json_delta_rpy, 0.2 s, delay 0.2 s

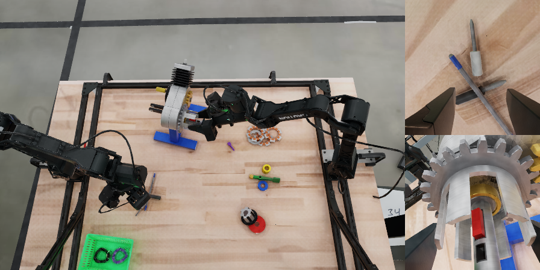R 142 35 154, 2 92 -38, 84 -23 -50, 67. L -86 231 71, -22 -23 -95, 64 70 -32, 38. Camera -276 -16 1053, 38 2 -92, 0 -100 -3

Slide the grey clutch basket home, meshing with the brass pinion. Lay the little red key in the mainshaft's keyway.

{"right": {"position": {"x": -0.6, "y": 0.8, "z": 0.2}, "grip": 0.99}}
